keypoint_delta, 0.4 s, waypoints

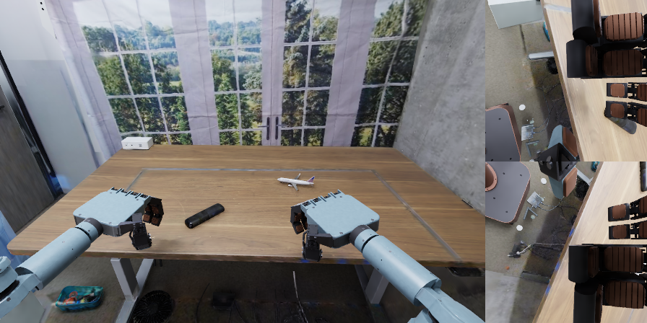R 153 414 379, 0 100 0, -9 0 -100, 64, tips -74 -67 113, -88 -141 119, -66 -155 116, -14 -82 61, 5 -92 53. L -239 426 419, 1 100 0, -14 0 99, 62, tips -75 71 110, -84 142 115, -61 155 113, -12 82 61, 8 92 53. Base. Camera 526, 0 47 88, 100 0 0

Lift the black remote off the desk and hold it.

R500500500500500504499500495t500500500m500501500r500500500l500500500 L500501500499500503500499494t500500500i500499500m500499500r500500500l500500500 B519501500
